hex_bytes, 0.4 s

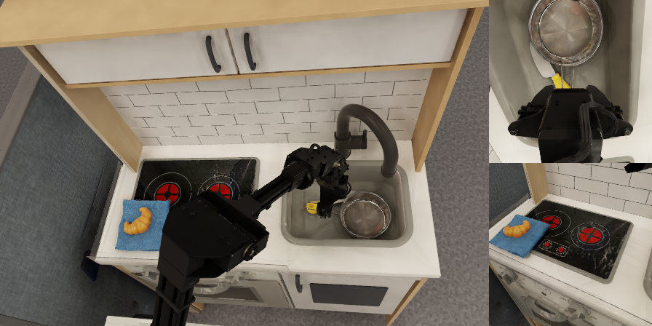R 24 735 330, -1 100 -1, -25 -1 -97, 45. Camera 808, -16 85 50, 98 19 0

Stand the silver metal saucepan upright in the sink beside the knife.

76799E4B37FD7F1806000
